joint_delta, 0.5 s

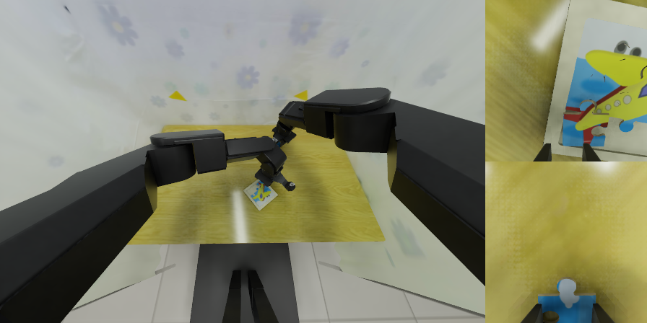R joints -66 7 113 -28 22 51 -28, 660 -181 13, 0 0 -100, 74 68 0, 27. L joints 51 0 -89 68 33 -57 -66, 438 -82 44, 0 1 -100, -75 66 1, 17. Torso joints 40. Base. Camera 218 25 596, 49 -1 -87, 0 -100 1

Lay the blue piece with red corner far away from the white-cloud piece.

R500500500500500500500495 L495502499494498501500501 B500500500
